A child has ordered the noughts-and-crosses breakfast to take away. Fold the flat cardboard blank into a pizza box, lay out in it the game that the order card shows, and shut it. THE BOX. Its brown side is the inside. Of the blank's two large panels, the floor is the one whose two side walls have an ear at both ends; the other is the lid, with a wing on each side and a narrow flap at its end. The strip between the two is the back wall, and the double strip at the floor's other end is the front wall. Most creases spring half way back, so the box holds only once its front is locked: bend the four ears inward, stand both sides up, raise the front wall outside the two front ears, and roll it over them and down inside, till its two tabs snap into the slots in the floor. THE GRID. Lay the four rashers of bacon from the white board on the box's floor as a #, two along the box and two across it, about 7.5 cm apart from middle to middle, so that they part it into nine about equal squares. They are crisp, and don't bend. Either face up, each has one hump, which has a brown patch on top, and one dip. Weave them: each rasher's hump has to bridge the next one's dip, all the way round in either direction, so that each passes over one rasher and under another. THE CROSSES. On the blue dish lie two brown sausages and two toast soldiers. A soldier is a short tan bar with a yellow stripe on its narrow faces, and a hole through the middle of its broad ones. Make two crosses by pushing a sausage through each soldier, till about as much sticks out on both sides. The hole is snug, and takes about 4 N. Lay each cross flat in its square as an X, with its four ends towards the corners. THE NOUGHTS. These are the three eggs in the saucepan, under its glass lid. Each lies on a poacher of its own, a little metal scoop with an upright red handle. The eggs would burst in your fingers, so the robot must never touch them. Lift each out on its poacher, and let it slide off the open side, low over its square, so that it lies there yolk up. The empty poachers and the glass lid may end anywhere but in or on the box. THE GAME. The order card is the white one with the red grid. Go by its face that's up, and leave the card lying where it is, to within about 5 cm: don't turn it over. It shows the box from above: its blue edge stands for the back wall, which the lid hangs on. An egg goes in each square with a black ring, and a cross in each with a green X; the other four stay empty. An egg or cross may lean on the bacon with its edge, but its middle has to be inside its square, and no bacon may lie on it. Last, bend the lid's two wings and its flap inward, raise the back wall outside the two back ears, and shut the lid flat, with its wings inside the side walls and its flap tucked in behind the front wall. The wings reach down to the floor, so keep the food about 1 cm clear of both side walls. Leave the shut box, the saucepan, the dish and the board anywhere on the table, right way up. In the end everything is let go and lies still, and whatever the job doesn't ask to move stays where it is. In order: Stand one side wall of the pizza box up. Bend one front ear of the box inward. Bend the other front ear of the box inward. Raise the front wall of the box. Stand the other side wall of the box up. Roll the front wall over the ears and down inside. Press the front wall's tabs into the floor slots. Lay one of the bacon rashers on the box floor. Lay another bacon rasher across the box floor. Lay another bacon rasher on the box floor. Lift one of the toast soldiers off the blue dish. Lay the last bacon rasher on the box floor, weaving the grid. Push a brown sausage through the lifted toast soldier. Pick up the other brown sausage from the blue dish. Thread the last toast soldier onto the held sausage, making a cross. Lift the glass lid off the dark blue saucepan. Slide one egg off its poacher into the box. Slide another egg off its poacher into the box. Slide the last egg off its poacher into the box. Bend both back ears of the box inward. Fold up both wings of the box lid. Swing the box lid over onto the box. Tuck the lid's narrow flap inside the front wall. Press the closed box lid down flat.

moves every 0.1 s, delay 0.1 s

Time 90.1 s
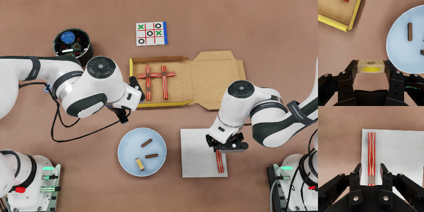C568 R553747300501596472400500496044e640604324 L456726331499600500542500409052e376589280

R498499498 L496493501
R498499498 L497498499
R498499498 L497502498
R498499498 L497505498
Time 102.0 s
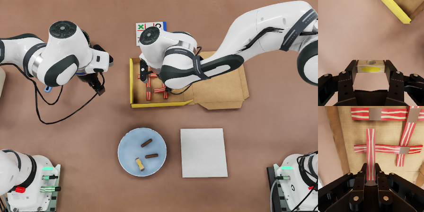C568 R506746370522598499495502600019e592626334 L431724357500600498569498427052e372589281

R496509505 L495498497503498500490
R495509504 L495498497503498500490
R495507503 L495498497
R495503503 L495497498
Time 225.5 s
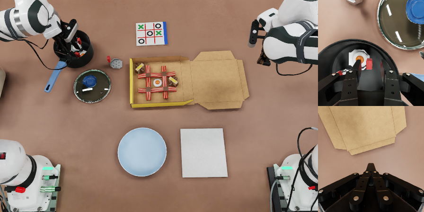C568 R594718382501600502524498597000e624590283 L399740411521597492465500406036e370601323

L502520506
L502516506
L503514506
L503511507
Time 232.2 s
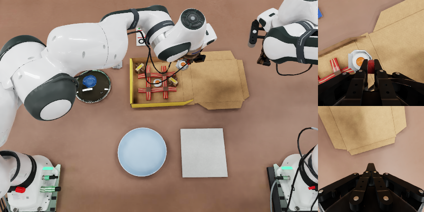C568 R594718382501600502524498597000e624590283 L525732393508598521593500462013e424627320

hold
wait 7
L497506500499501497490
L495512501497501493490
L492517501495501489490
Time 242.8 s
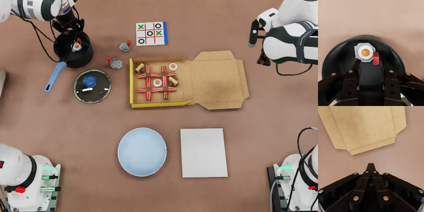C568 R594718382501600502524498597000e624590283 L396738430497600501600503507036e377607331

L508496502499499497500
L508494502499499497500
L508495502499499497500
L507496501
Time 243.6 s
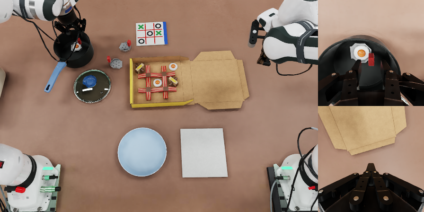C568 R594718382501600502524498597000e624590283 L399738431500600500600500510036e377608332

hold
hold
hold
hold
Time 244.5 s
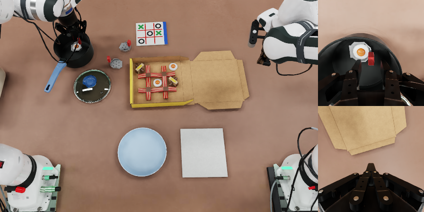C568 R594718382501600502524498597000e624590283 L399740430500600499600501508036e377609333

L499517504
L499513504
L499509505
L499507505
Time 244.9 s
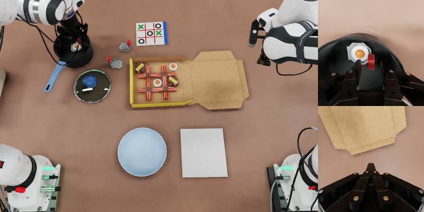C568 R594718382501600502524498597000e624590283 L399745430500600498600500508036e378611334

L499506505
L499505505
L499505505
L498505503
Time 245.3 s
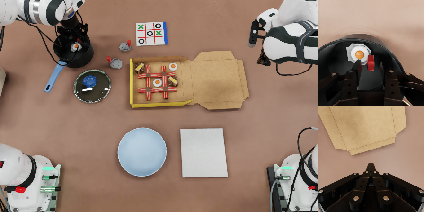C568 R594718382501600502524498597000e624590283 L399745430500600499600500508036e378611335

L498504502
L499503501
hold
hold
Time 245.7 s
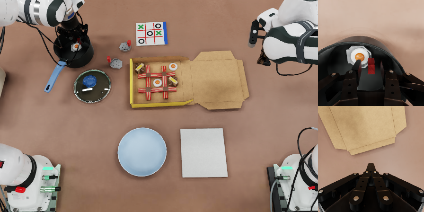C568 R594718382501600502524498597000e624590283 L398746431500600500600500509036e378612335

hold
L500498500500501500464
L500498500500501500464
L500498500500501500465
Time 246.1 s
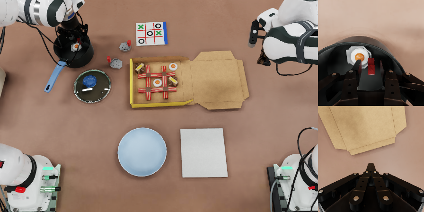C568 R594718382501600502524498597000e624590283 L398746431500600500600500508020e378612336

L500498500500500500480
L500498500500500500488
L500498500500500500488
L500499500500500500488
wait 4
L499494499
L500488499
L500478499
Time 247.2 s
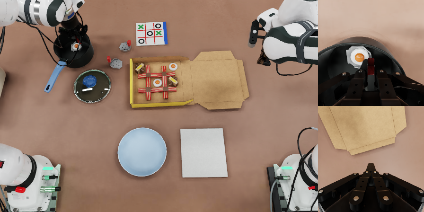C568 R594718382501600502524498597000e624590283 L398746431500600500600500508013e377612335

L500469497
L499455495
L499445494
L508439487
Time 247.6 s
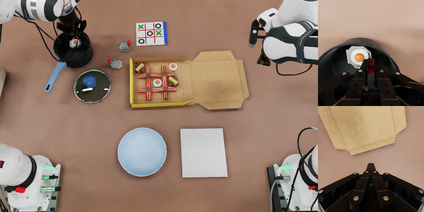C568 R594718382501600502524498597000e624590283 L399738432500600500600500508013e377609332

L517437480
L535457466
L549477455
L559496445
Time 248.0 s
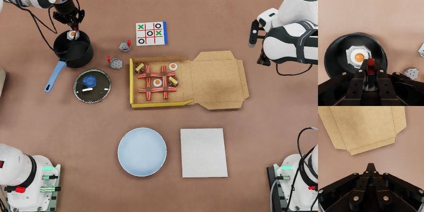C568 R594718382501600502524498597000e624590283 L404721429501600501600499506013e377603324

L562506440499499501490
L561508441
L557506444
L554504445
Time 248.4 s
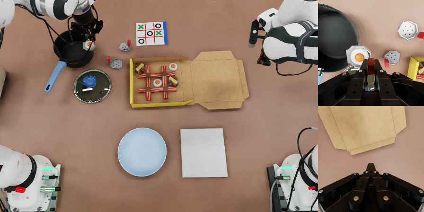C568 R594718382501600502524498597000e624590283 L425722414501600499600499505013e381600318

L553502447
L552502447502499501490
L552502448
L552502449
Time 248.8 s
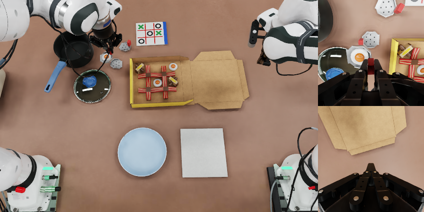C568 R594718382501600502524498597000e624590283 L447724397502600498600498505013e386598314

L552503450502499502490
L552503451502499502490
L553504452503499502490
L553505453503499502490
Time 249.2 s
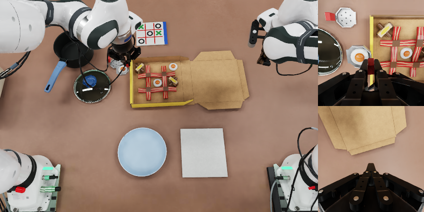C568 R594718382501600502524498597000e624590283 L463724384501600498600499504013e390598311

L555507454
L554511457
L554514462
L543521475501499501490
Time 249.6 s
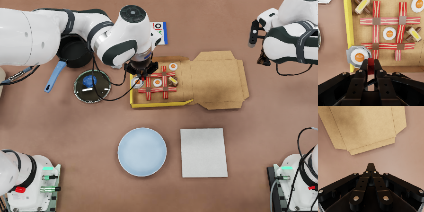C568 R594718382501600502524498597000e624590283 L479724368500600499600500503013e394599308

L531528486
L518525498
L510519503
L506511505
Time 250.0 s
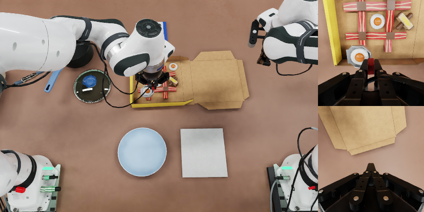C568 R594718382501600502524498597000e624590283 L487730361500600499600500503013e399601310

L504505505
L503503505
L502503504
L502504503
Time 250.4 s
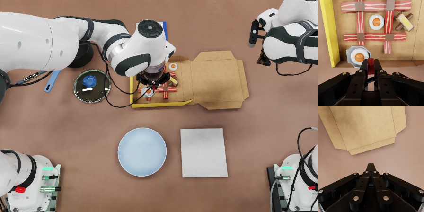C568 R594718382501600502524498597000e624590283 L488731362500600499600500503013e400602311

L502504501
L503503500
L502502500
hold
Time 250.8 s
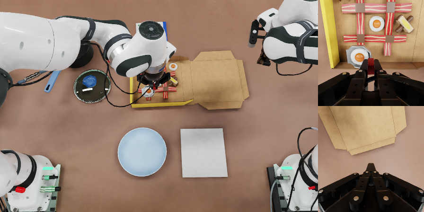C568 R594718382501600502524498597000e624590283 L488732363500600500600500504013e401603311

hold
hold
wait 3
L498506499500500496490
L496512499500500492490
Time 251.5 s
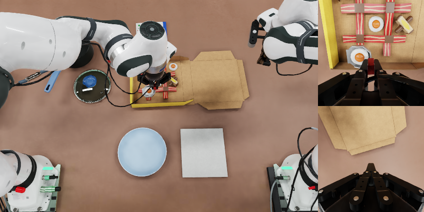C568 R594718382501600502524498597000e624590283 L489732363500600500600500505013e401603312

L492517498500500488490
L486520496499501485490
L483516494498501483490
L481510492499501483490
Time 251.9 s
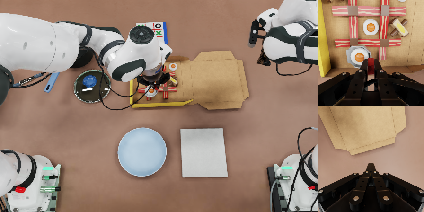C568 R594718382501600502524498597000e624590283 L490736365512599502599488504013e400603313

L481503492499500484490
L481498491500500486490
L481494492500500488490
L480493492501500489490
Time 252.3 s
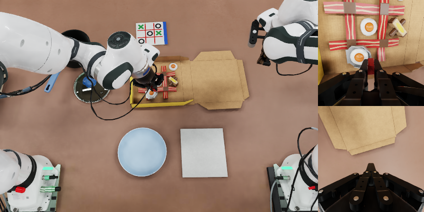C568 R594718382501600502524498597000e624590283 L488740365528596501596472505013e396603315

L481494492501500491490
L481495492501501493490
L481496493501500494490
L483496494501500494490
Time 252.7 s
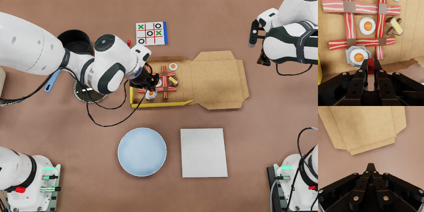C568 R594718382501600502524498597000e624590283 L486739364538593501592462504013e391602317

L484497495501500494490
L484498495501500494490
L486500495501500494490
L488501496500500495490
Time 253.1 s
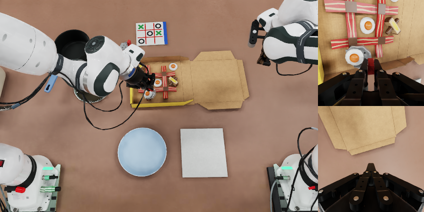C568 R594718382501600502524498597000e624590283 L484737364544590502590456504013e387601319

L490502496500500497490
L493502496
L495498496
L497494495
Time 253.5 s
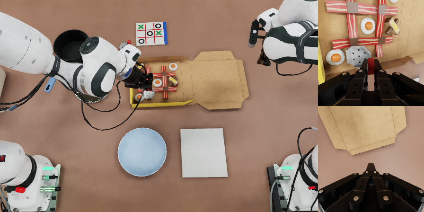C568 R594718382501600502524498597000e624590283 L483737364546589502589454504013e384602321

L501486496500500502490
L503479498500500505490
L506470492500499509490
L507462487501499511490
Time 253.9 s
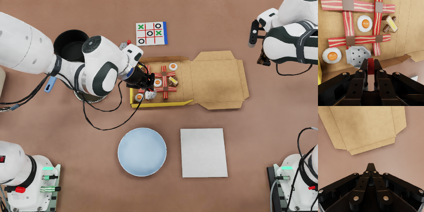C568 R594718382501600502524498597000e624590283 L486735363544590499590456504013e386601317

L516466470502499516490
L522475456502499520490
L529487446501499523490
L534497442500499524490
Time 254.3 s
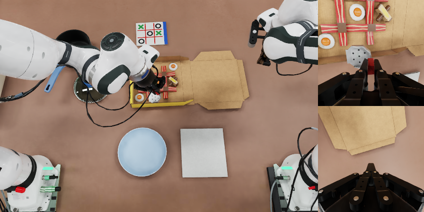C568 R594718382501600502524498597000e624590283 L493729353530595500595470503013e391598309

L532511451499499523490
L530524461499499521490
L520535479498499516490
L512542493497499511490
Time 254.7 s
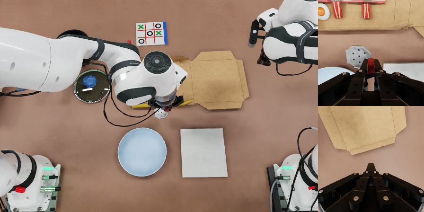C568 R594718382501600502524498597000e624590283 L502729336508600502600492503013e400600305

L505533502497499507490
L500520506498499504490
L499506505
L499498502
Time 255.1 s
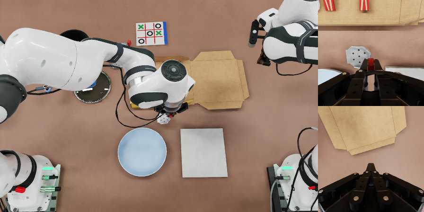C568 R594718382501600502524498597000e624590283 L504740335501600500600499504013e408607310

L498495499
L497495498
L497496498
L497497498
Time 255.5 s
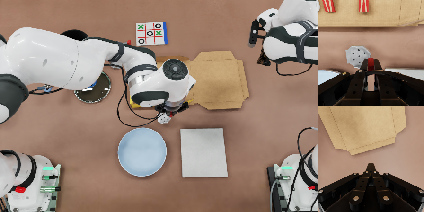C568 R594718382501600502524498597000e624590283 L505739336500600500600500504013e409607311

L497497499
L498497499
L498497499
L498498499
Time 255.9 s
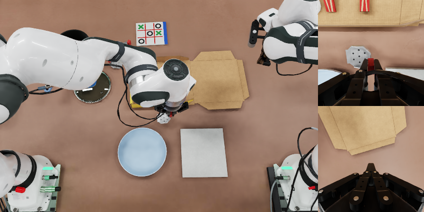C568 R594718382501600502524498597000e624590283 L504739336500600500600500504013e409607311

L498498499
L498500500
L498500500
L498501500
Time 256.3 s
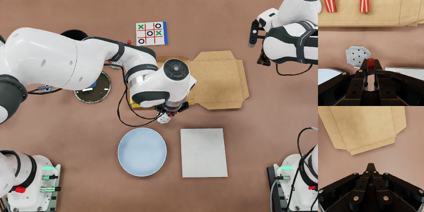C568 R594718382501600502524498597000e624590283 L504738336499600500600501504013e408607310

L498501500
L498501500
L498501500
L498501500
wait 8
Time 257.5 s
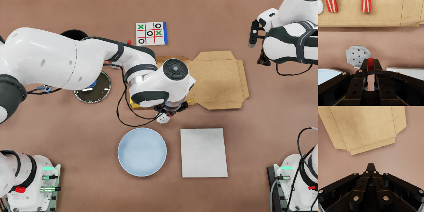C568 R594718382501600502524498597000e624590284 L504739336499600500600501504013e408606310

R488504506499499501500 L501509499
R476508512498497502500 L501517499
R455516523496495503500 L501521500
R437525532494493505500 L502522501
R425534540491491506500 L504521502
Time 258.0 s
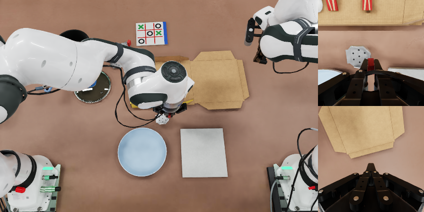C568 R588718385500600502521498598000e624591288 L503741335500600500600500504013e408607311

R419540545490491507500 L506520502
R418543549490491507500 L507517502
R419544550490491506500 L507515502
R420543550491491506500 L507513502
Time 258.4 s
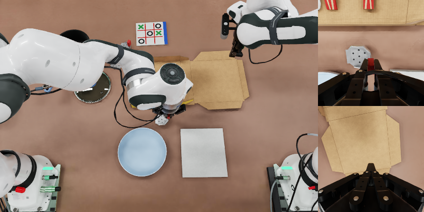C568 R566725395492600495511506599000e620597309 L502743335500600500600500504013e409608311

R419541550491491506500 L507511502
R421538548492491507500 L507510502
R424537547493491507500 L507510502
R437533541495492506500 L507510502500500500524
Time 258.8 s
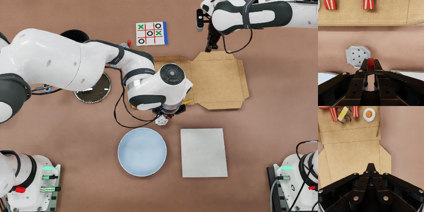C568 R543733407486598486501514599000e614610330 L502744335500600500600500504013e410608312

R449529535496493504500 L507507501500500500524
R468522525497495503500 L507504501500500500524
R481515517499497501500 L506500501500500500514
R492510511 L503499501
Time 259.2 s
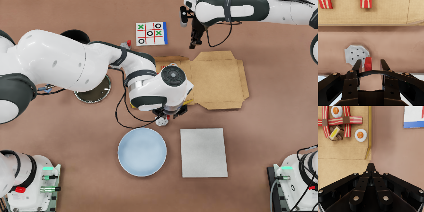C568 R529739415483597481495518598000e608624341 L504747335500600500600500504035e411610313

R497508507 L500498501
R498507504 L498493501
R498508503 L497488500
R497508502 L496478500
